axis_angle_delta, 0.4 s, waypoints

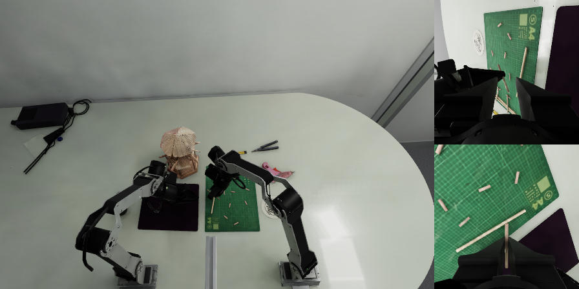R 286 0 65, -17 32 -93, -78 54 33, 3. L 257 82 109, -1 -80 -61, 1 61 -80, 26. Camera -106 -19 1015, 56 0 -83, -2 -100 -2

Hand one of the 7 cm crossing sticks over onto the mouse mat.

right position: -2.0 0.9 1.1; rotation: 0.36 0.32 -0.87 19.1; gripper: 0.0
left position: 0.0 0.0 0.0; gripper: 2.6
